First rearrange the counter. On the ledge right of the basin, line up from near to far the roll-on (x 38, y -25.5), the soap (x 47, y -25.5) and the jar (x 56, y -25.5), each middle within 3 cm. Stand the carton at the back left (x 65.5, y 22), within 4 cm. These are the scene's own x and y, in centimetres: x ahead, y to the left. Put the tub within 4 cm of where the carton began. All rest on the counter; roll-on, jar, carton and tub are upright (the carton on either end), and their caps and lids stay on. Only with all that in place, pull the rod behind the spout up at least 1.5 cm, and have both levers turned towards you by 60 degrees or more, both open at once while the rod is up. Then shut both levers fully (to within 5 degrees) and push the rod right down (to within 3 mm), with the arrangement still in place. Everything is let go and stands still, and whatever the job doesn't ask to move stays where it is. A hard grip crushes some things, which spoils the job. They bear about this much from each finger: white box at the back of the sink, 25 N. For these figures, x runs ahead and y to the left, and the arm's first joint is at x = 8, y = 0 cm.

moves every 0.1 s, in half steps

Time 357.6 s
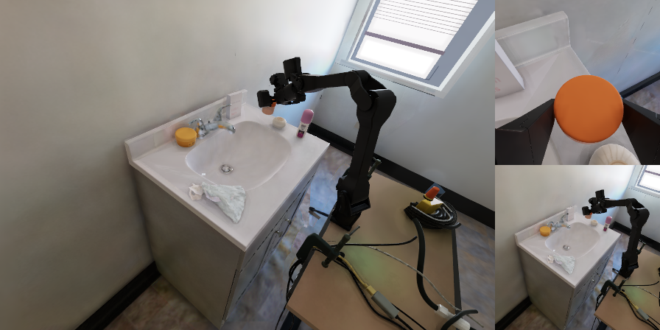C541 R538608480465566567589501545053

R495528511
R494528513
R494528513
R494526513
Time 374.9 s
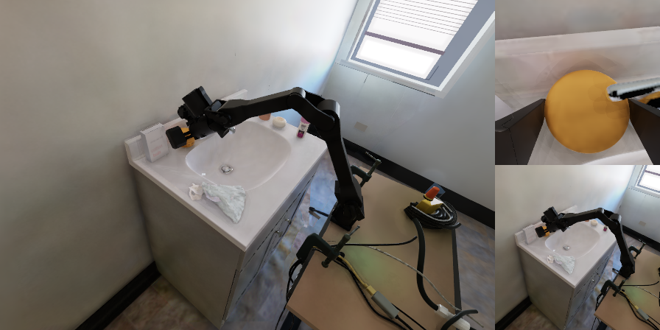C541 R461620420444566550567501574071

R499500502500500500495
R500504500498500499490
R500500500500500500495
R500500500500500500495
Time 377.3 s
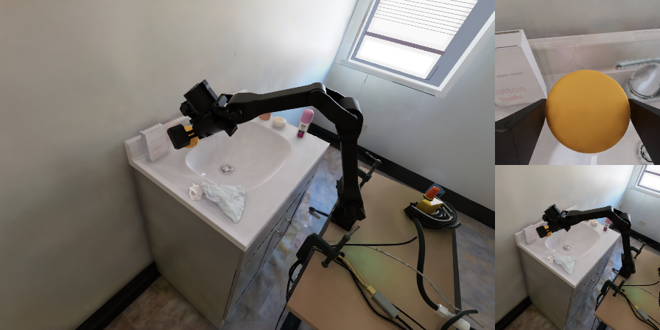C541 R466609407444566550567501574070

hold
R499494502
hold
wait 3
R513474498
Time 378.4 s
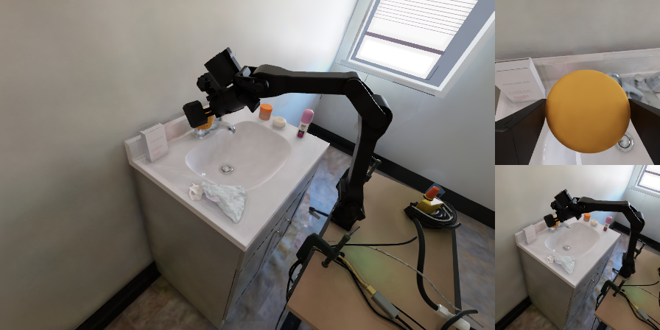C541 R477589407442565549566502575070

R508492496
hold
hold
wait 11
R499502510501498498500
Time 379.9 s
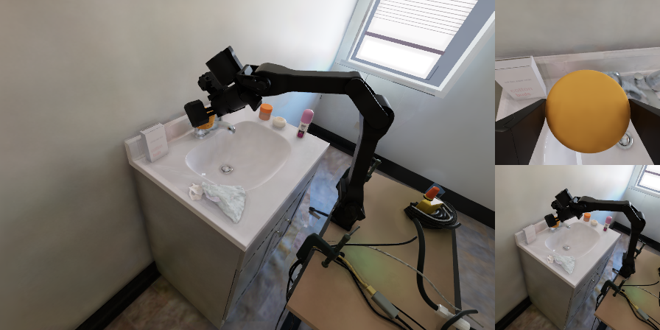C541 R478589406442566548565502576070

R497504543500496494500
R500506588497492491500
R508510628495488488500
R523510656495484488500
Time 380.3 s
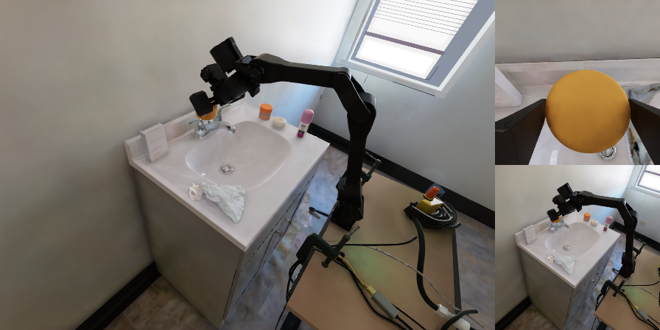C541 R479591425444571542560500580070

R543512677497482491500
R564512683497482495500
R583510677498482499500
R595508659501484503500
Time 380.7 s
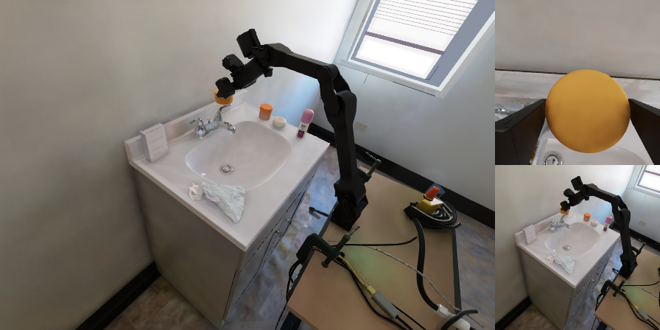C541 R493594461441574534551501586070

R597506633503486505500
R581506596503488505500
R552502556503492503500
R519500521
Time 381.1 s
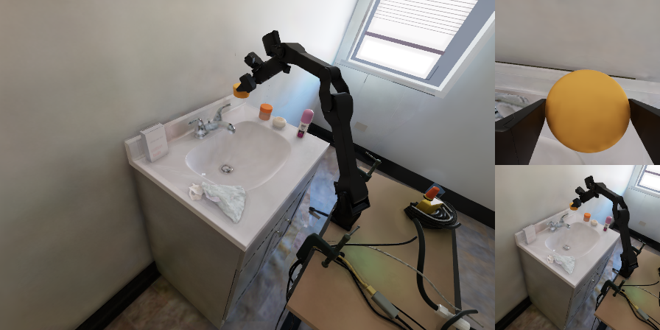C541 R507595479437571531545502589070

hold
hold
hold
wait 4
R500512500500500500490
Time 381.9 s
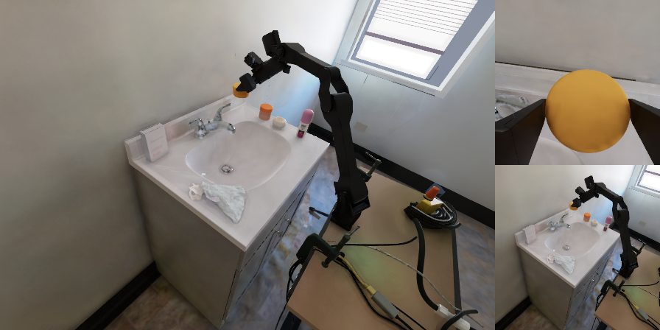C541 R506595478436571530544501590070

R499524502
R499532502
R500530500
R500528500
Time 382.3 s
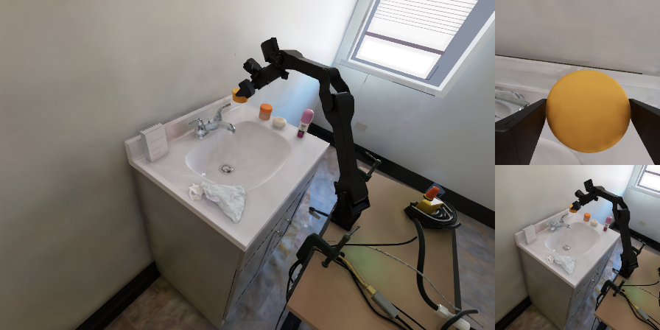C541 R506601479437571530544502590069

R499528502
R499528502
R500522500
R498522499
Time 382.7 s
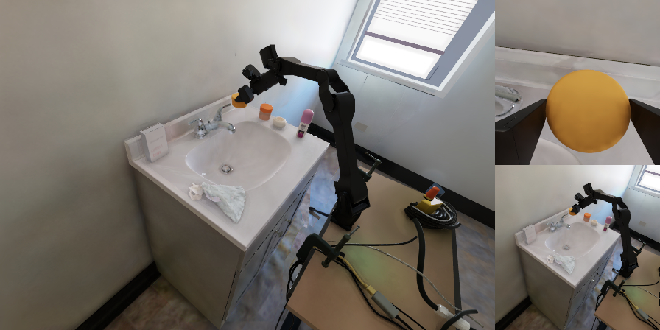C541 R506607479437571530544502590069

R500524500
R500530500
R499530502
R499530502
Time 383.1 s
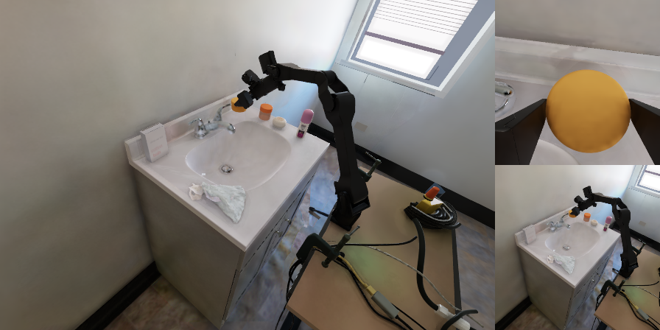C541 R506612479436571530544501590069

R499528502
R500534500
R498524499
R500518500
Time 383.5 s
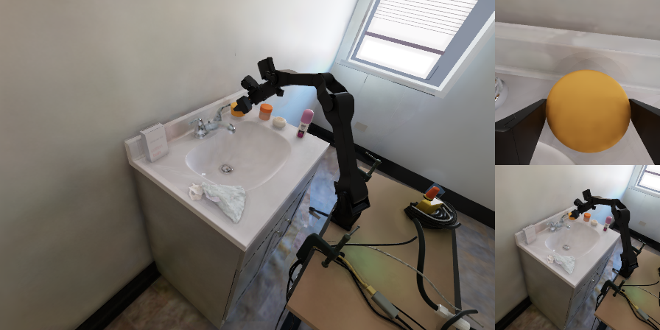C541 R506617479436571530544501590069

R500512500
R501514498
R500516500
R500510500500500500517
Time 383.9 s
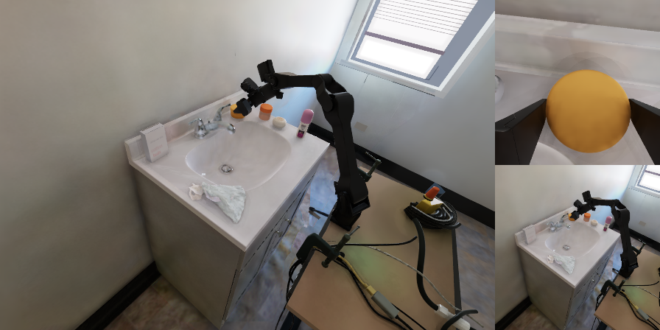C541 R506619479436571531544501590071

R500504500500500500517
R501504498500500500513
R501500498
hold
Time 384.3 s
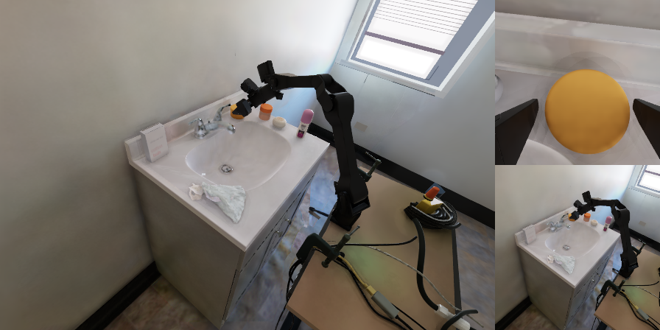C541 R506620479436571531544501590086

hold
hold
R500488500
R500478500
R500470500
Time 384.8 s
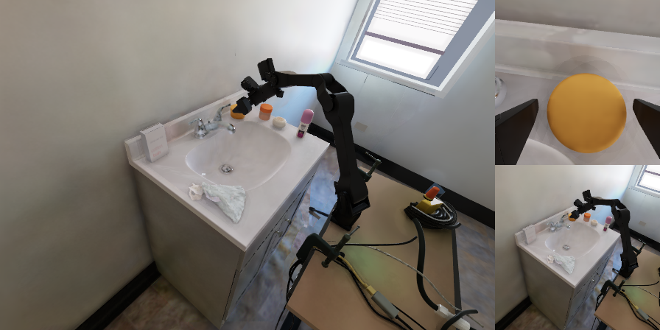C541 R506617479436571531544501590086

R500478500
R503478499498502499483
R503474499498500499483
R501472498500500500495
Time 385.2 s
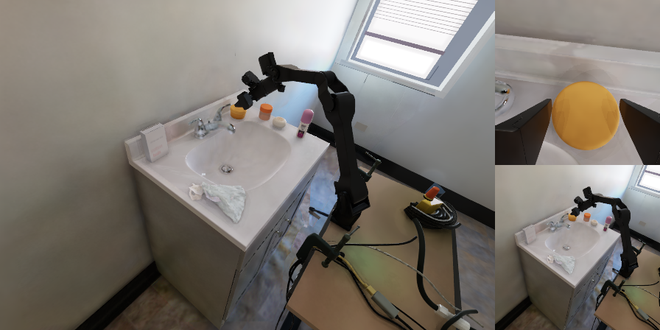C541 R506612479436571530545502589066

R502472501500500500491
R503472499500500500481
R502470501
R501474498500500500489
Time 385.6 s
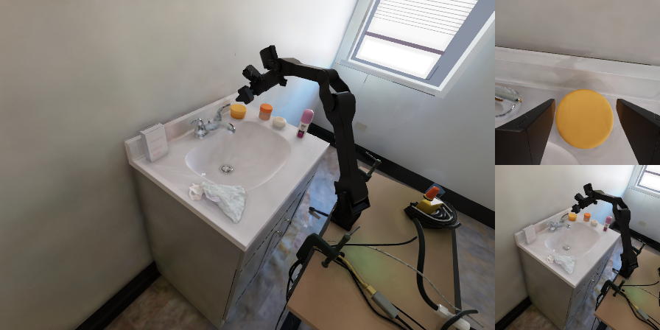C541 R506606479436571530545502589047

R501470498500500500481
R502474501
R502484501500500500505
hold
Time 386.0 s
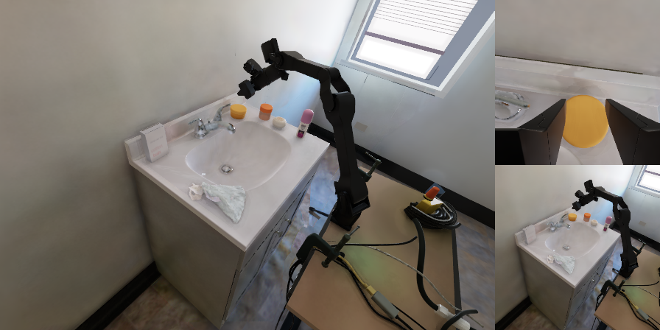C541 R506601479436570531545502589035

hold
hold
hold
R486502483499502497500
R456506438492508493500
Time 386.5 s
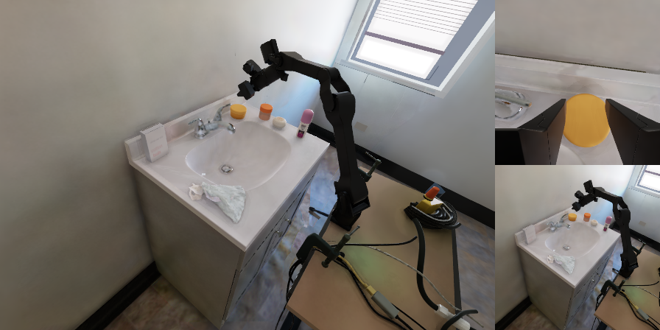C541 R505602476437572530545502589035

R424506382487512490500
R411506342486516485500
R426504334490518486500
R449504354493516489500
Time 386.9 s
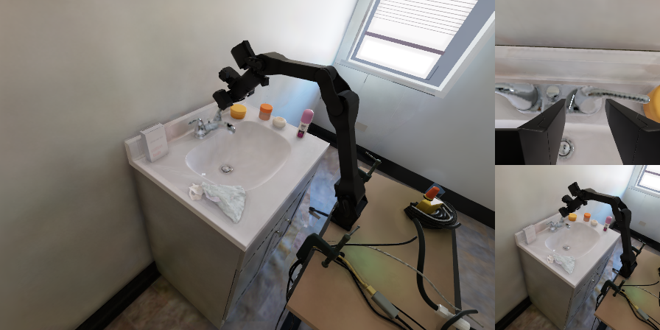C541 R489603446448580531554503584035

R477502407498512493500
R493500462
R502498494
hold
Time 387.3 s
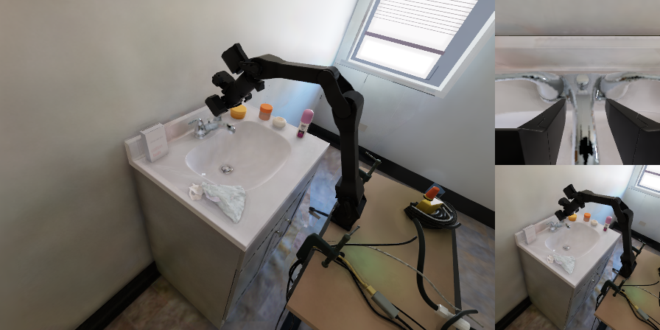C541 R487603438451581533558502582035

hold
hold
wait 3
R492510504
R487520508
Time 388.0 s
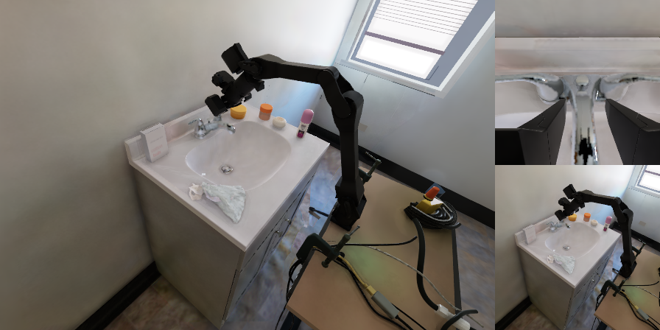C541 R487603439451581533558502582035

R486526510
R486526510
R484524512
R489516507
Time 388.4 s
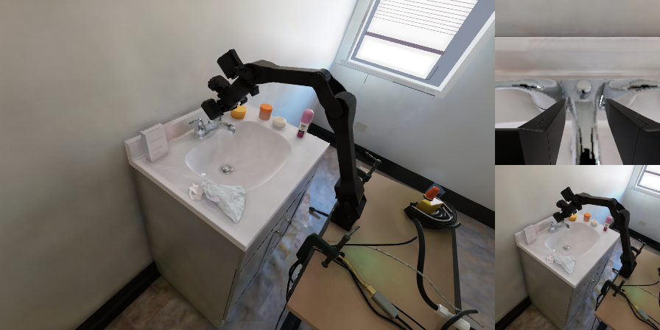C541 R484608441451581533558502582035

R489518507
R487520508
R486524512
R486526512
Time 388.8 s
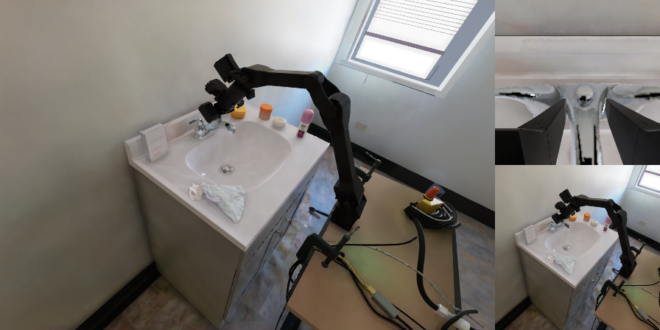C541 R481612442451581533558502582035

R484524510
R489516507
R491518508
R488520511
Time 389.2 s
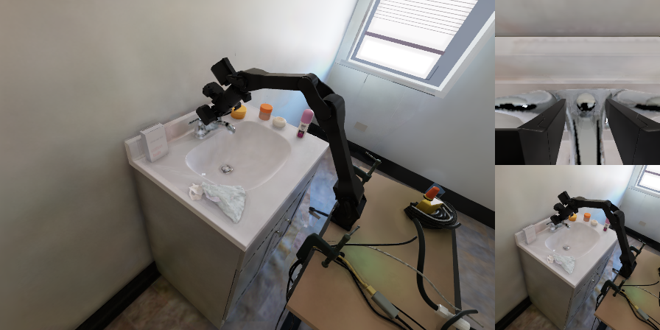C541 R479616444451581533558502582035

R491516508500500500495
R497506501500500500495
R500500500500500500490
R500500500500500500490
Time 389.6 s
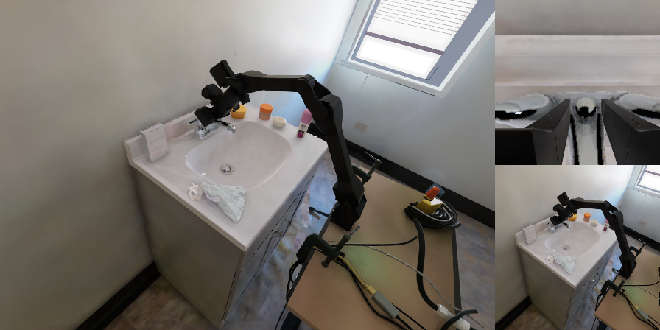C541 R478618445451581533558502582022

R500500500500500500495
R500500500500500500491
R500502500500500500490
R500500500500500500492
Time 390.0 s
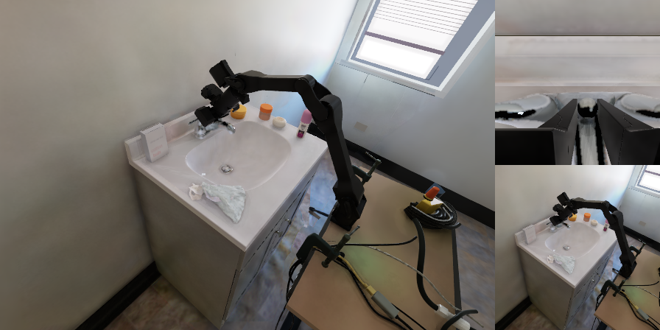C541 R478618444451581532558502582015

R502502501500500500492
R500500500500500500495
R500502500500500500495
R502488501500500500505
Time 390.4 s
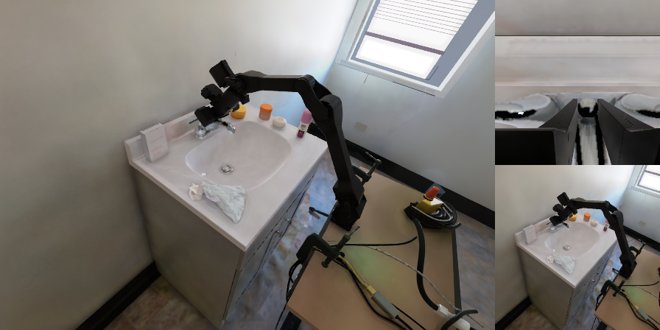C541 R478618444451581532557502582015

R503478499
R500468500
R500466500
R500478500500500500515
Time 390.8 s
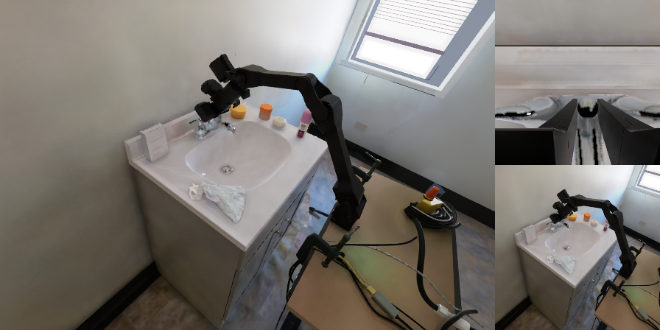C541 R478613444451581532558502582017

R500490500500500500515
R500494500501500503510
hold
hold
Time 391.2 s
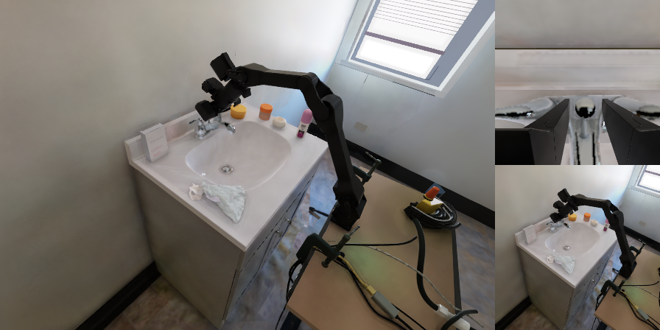C541 R479612445451581533558502582029

hold
hold
R505490497
R509478492
R511474491
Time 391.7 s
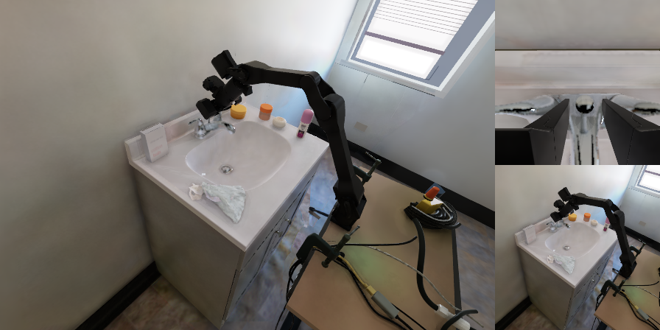C541 R480609444451581533558502582029

R511472491
R511474491
R511472491
R511476493
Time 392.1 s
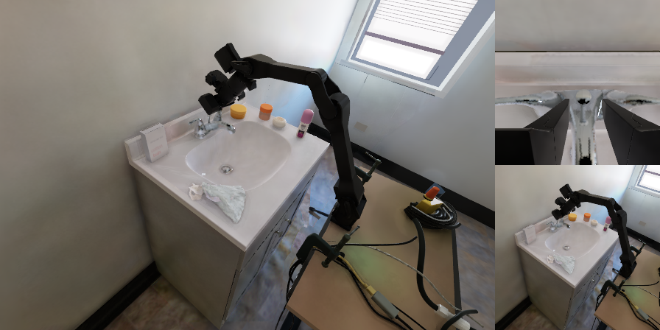C541 R482604442451581533558502582029

R506488495
hold
hold
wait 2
R492502491492512506500
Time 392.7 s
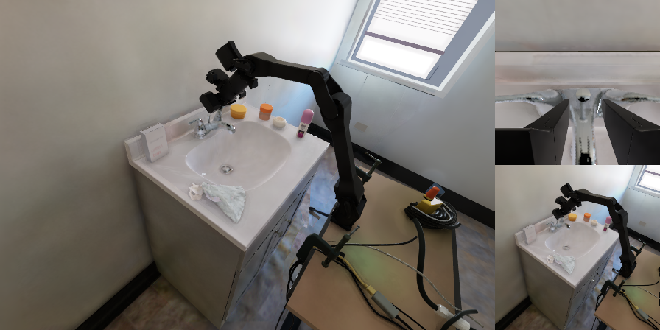C541 R482603442451581533558503581029

R487502481484524512500
R482502476480530517500
R484504476480530517500
R486502479481530515500
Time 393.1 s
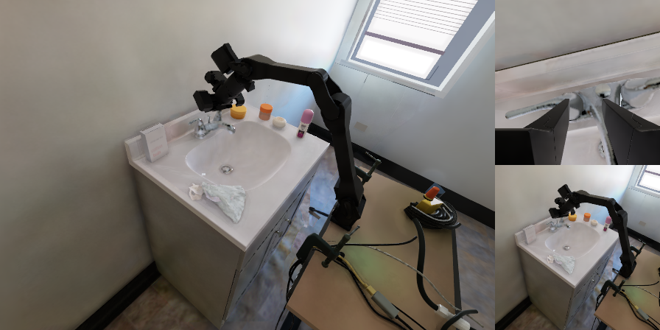C541 R479603437449580533572519567029

R486502477481530515500
R484500476482530517500
R486504477480530517500
R486502477480530517500
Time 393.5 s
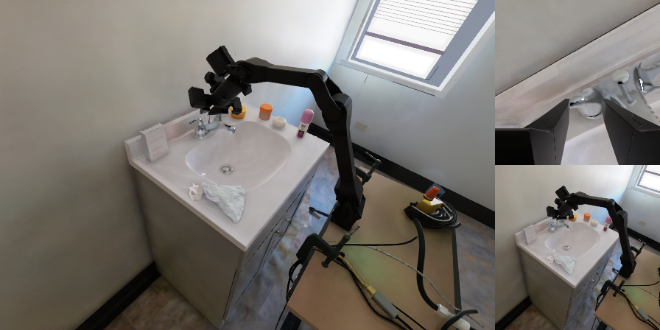C541 R476604433448578534581534547029

R486500477481530515500
R484502476481528515500
R484502478480530517500
R486506477480530517500
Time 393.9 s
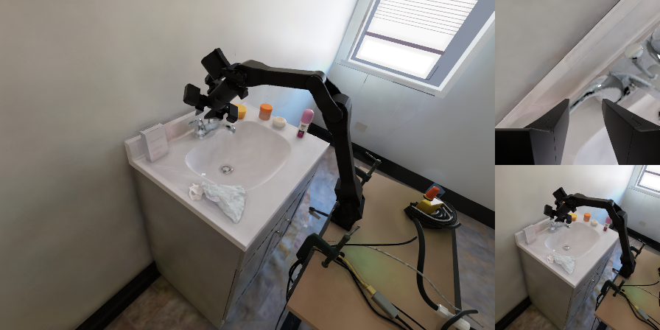C541 R473604428447577535585548524029

R486502479483530516500
R486502477481530515500
R486500479480530517500
R486504479480530517500
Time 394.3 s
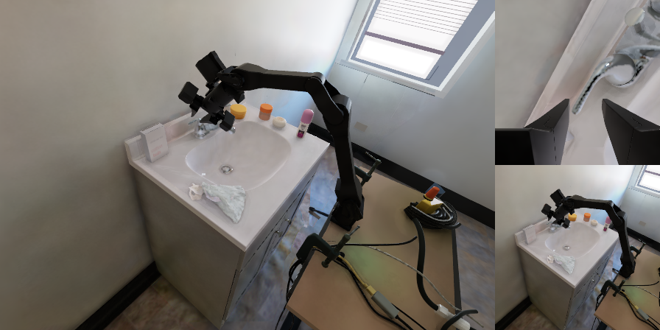C541 R470604423446576536581558499029

R484504476483530516500
R484510491489518509500
R484520505497506503500
R485522514
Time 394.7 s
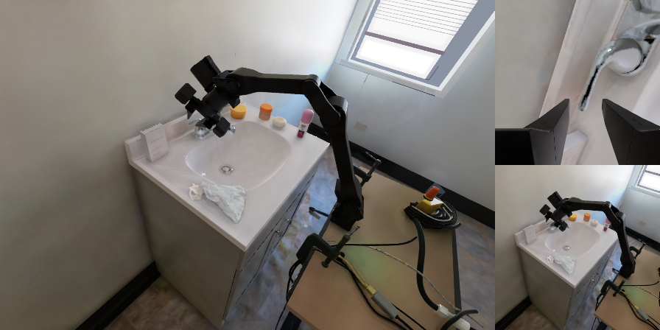C541 R467607422446575538577562487029

R486518510500500500495
R487516507500500500495
R502510501508488494490
R514504494516478488490
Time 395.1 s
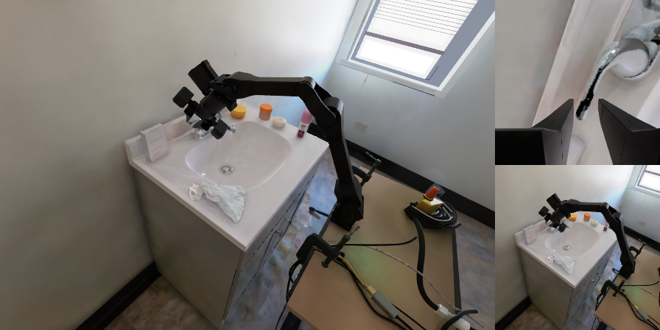C541 R466609423446575537579561493018

R523502493522472484490
R525502495522472484500
R523502499522472484500
R525502500522472484500
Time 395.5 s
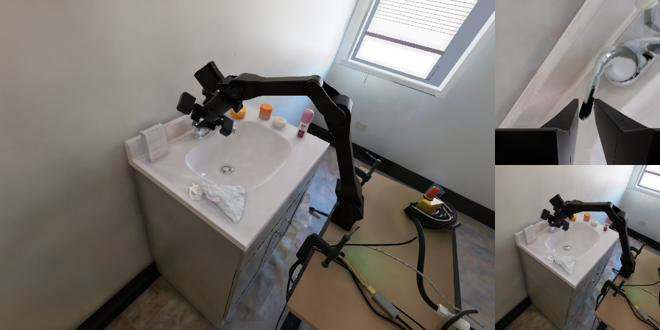C541 R470609421446576537584551518013

R525504501522472484500
R524504505522472484500
R524500510521472486500
R524502510522472484500
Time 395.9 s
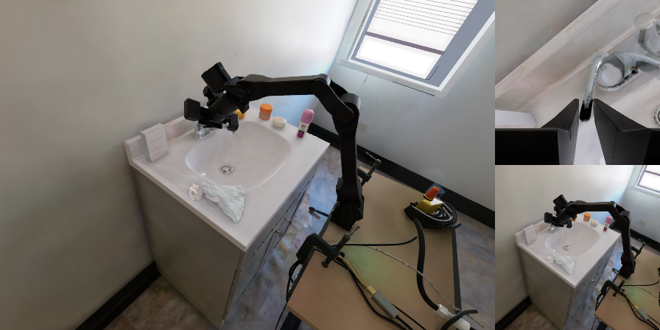C541 R475610422446576536582539542012

R524502512522472484500
R522500511521472486500
R522502515521472486500
R520502517521474486500
